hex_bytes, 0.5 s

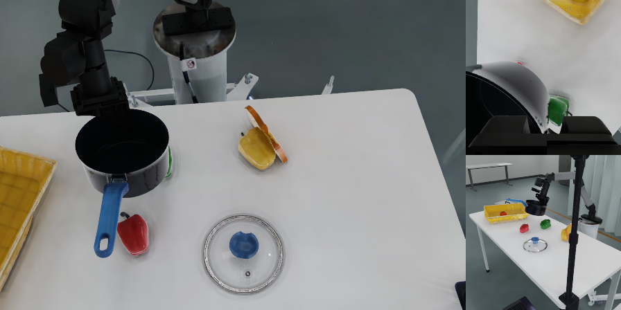R -209 801 519, 6 90 -42, -35 41 84, 10. Camera 971, 1 87 48, 100 -1 0

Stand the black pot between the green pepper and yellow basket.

AD39E97FF7F67D87C0FFF
